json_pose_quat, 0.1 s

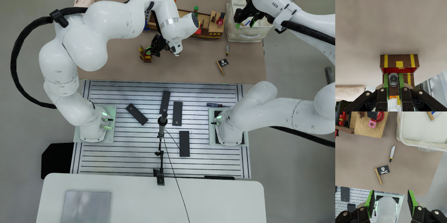R 387 -380 253, 0 0 -100, 18 -98 0, 62. L 359 86 48, -1 65 -76, -100 -1 0, 18. Camera -240 -26 1003, 25 0 -97, 3 -100 1
{"right": {"position": [0.387, -0.380, 0.253], "rotation": [0.001, 0.996, 0.089, -0.001], "gripper": 0.062}, "left": {"position": [0.359, 0.086, 0.048], "rotation": [0.243, -0.666, 0.661, 0.248], "gripper": 0.018}}

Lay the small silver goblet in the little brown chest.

{"left": {"position": [0.357, 0.087, 0.047], "rotation": [0.239, -0.665, 0.665, 0.242], "gripper": 0.000}}
